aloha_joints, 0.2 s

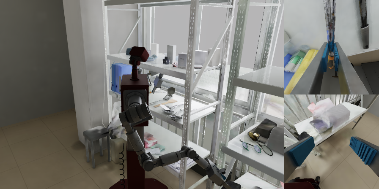R joints 113 -87 73 76 -7 -53 -159, 516 -390 -106, 74 -3 -67, -3 -100 2, 74. L joints 20 25 -44 -62 -62 131 9, 169 718 83, -40 2 -92, 7 -100 -5, 10. Torso joints 206. Base. Head 50 46. Camera -20 -1387 825, 3 94 -34, 100 -4 0
[0.351, 0.442, -0.774, -1.076, -1.090, 2.286, 0.154, 0.14, 1.981, -1.520, 1.278, 1.323, -0.129, -0.919, -2.770, 1.00, 0.206, 0.000, 0.000, 0.000, 0.868, 0.798]

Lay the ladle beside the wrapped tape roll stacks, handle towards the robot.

[0.373, 0.351, -0.779, -1.014, -1.162, 2.261, 0.048, 0.00, 1.981, -1.520, 1.278, 1.323, -0.129, -0.919, -2.770, 1.00, 0.206, 0.000, 0.000, 0.000, 0.867, 0.798]
